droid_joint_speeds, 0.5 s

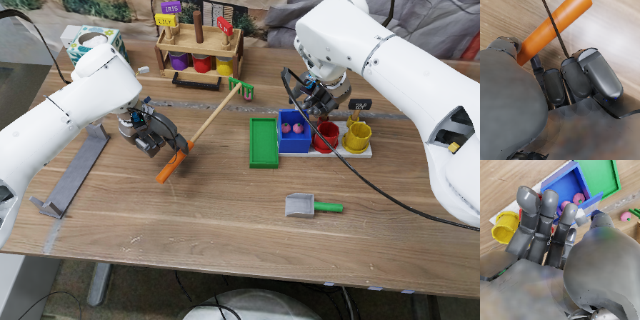R joints 24 -3 -80 -46 58 -73 -12, 686 -22 150, 39 56 -73, 44 -81 -39, 33, tips -72 141 236, -73 185 233, -92 134 186, -105 129 162, -107 128 139. L joints 5 46 52 -90 -12 78 -41, 544 234 99, -42 -63 -66, 26 61 -75, 17, tips -68 148 217, -69 178 218, -36 153 135, -15 153 131, 1 157 123. Camera 98 48 786, 54 7 -84, 12 -99 0

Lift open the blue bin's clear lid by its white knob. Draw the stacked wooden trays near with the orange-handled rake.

[0.16, 0.00, -0.08, 0.05, -0.05, -0.05, 0.22, 0.63, 0.000, 0.000, 0.000, 0.000, 0.000, 0.000, 0.000, 0.000, 0.000, 0.000, 0.000, 0.000, 0.000, 0.000, 0.000, 0.00, 0.00, 0.00, 0.00, 0.00, 0.00, 0.00, 1.00, 0.000, 0.000, 0.000, 0.000, 0.000, 0.000, 0.000, 0.000, 0.000, 0.000, 0.000, 0.000, 0.000, 0.000, 0.000]
